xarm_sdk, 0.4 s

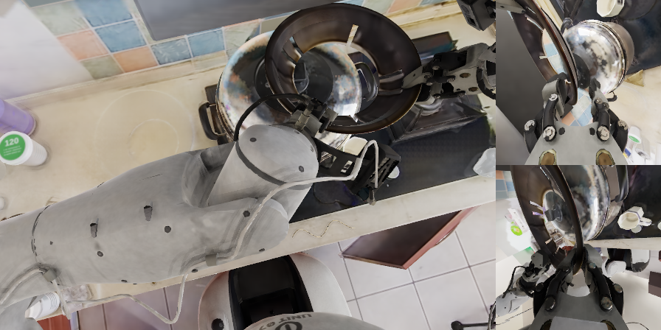R 428 -293 386, 31 58 -75, -36 -66 -66, 6. L 401 -115 393, 44 -49 -75, -53 53 -66, 39. Camera 248 24 863, 23 -6 -97, -24 -97 0
right.set_servo_cartesian([427.8, -292.9, 386.4, -138.8, 0.3, -28.5])
right.set_gripper_position(44)
left.set_servo_cartesian([400.7, -114.6, 392.9, -138.9, -1.3, -136.1])
left.set_gripper_position(272)

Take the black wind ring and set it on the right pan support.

right.set_servo_cartesian([424.3, -311.7, 381.1, -137.4, 0.2, -32.5])
right.set_gripper_position(0)
left.set_servo_cartesian([380.9, -64.3, 402.4, -139.3, -8.5, -134.8])
left.set_gripper_position(282)
